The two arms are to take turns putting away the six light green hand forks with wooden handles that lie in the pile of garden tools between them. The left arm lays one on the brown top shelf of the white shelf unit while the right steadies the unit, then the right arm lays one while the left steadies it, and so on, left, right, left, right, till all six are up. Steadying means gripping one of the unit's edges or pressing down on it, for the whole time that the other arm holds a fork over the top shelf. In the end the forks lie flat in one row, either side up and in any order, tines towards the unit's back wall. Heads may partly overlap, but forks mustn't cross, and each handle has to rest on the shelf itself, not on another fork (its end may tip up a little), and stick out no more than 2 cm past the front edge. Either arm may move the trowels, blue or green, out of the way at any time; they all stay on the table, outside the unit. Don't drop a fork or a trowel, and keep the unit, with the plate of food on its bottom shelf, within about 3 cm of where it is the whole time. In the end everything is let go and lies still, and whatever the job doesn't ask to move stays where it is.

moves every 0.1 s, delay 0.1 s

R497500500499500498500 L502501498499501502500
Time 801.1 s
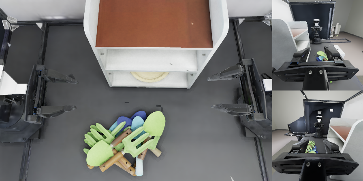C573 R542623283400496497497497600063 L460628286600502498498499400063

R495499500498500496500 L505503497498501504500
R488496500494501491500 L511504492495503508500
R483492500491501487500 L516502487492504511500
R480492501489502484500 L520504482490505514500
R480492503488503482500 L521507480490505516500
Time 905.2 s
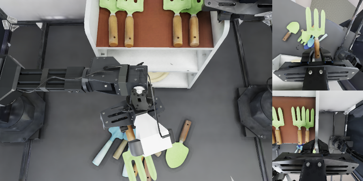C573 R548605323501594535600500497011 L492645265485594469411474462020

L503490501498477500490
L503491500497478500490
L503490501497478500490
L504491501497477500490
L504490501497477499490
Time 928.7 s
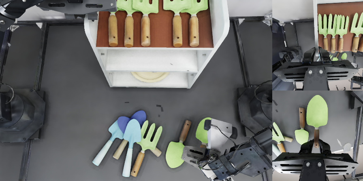C573 R550690245509599509595494469019 L470606325500594533600501497011

R511522504503501495490
R510520503503501495490
R510521503503501496490
R510522503503500496490
R510522503503500496490
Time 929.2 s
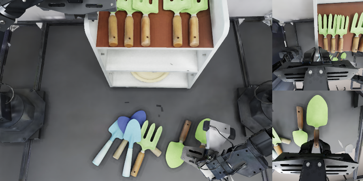C573 R550693245509599509595494469019 L470606325500594533600501497011

R510521504503500495490
R509518504503501495490
R509516505503501495490
R510514504503501495490
R509513504503500496490
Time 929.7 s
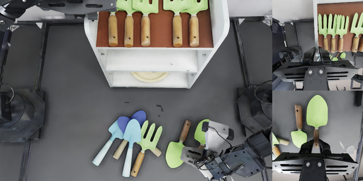C573 R550696245509599509595494469019 L470606325500594533600501497011

R509514505503500496490
R509513504503501496490
R508510503502501496490
R505505501
R503503501
R502502501
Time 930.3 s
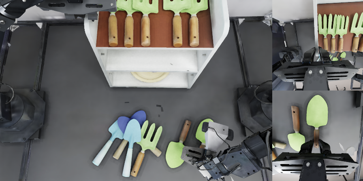C573 R552699246513599511594491468019 L470606325500594533600501497011

hold
hold
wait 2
R500500500500499500519
R500500500500499500519
R500499500500500500516
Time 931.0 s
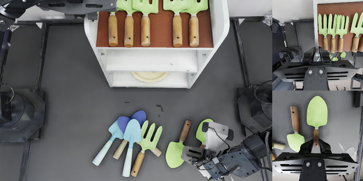C573 R553699246513598511594491468035 L470606325500594533600501497011

hold
hold
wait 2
R499494499
R500489500
R499473499
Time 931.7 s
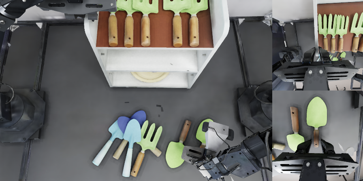C573 R554698246515598512594490468037 L470606325500594533600501497011

R497458498
R492445497
R488439497500500502500
R476452496503500502500
R465467496505501503500
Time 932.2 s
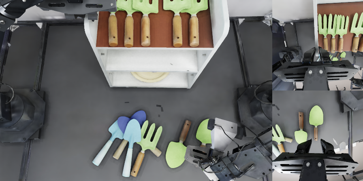C573 R552681246515598513594490468037 L470606325500594533600501497011

R461479497505502503500
R459489498506503502500
R455495499507503502500
R455499498507503502500
R455500498507503502500
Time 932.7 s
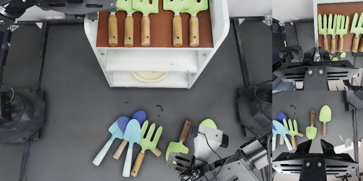C573 R536675243513597522594494468037 L470606325500594533600501497011

R454499498507503502500
R454499499507504502500
R454498499506504503500
R454497499506504503500
R457497499506503503500
